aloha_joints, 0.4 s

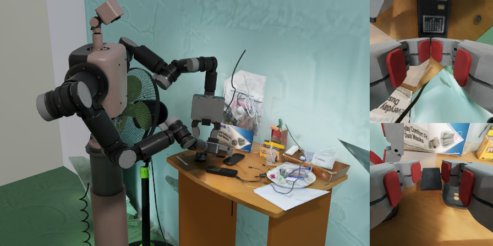R joints -70 110 -128 74 33 -47 141, 506 131 37, 30 85 -44, 94 -35 -3, 39. L joints -149 -111 142 -52 -39 109 34, 415 197 15, -8 5 -100, -100 3 8, 9. Camera 530 -1713 842, -10 93 -34, 99 11 0
[-2.609, -1.934, 2.483, -0.911, -0.673, 1.896, 0.589, 0.09, -1.225, 1.924, -2.242, 1.294, 0.581, -0.820, 2.457, 0.37]

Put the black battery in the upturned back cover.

[-2.609, -1.934, 2.483, -0.911, -0.673, 1.896, 0.589, 0.09, -1.314, 2.000, -2.211, 1.335, 0.303, -0.735, 2.627, 0.36]
